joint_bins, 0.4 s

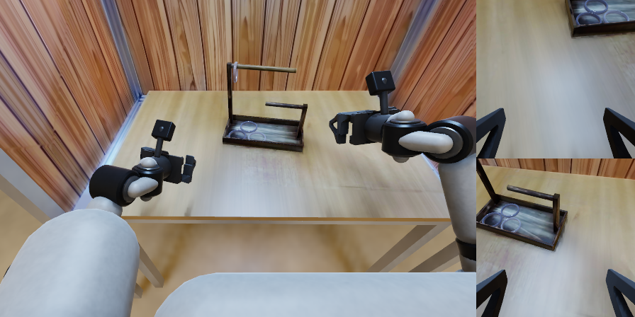R joints 9 32 15 -149 55 68 19, 521 -211 255, 85 16 -50, 18 -98 -1, 89. L joints 21 38 13 -143 36 56 -1, 505 224 140, 79 -21 -58, -26 -97 0, 89. Torso joints 622. Base. Camera 64 59 605, 69 0 -72, 0 -100 0

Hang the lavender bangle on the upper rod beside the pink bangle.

128 128 128 128 128 128 128 252 128 128 128 128 128 128 128 253 128 144 125 128
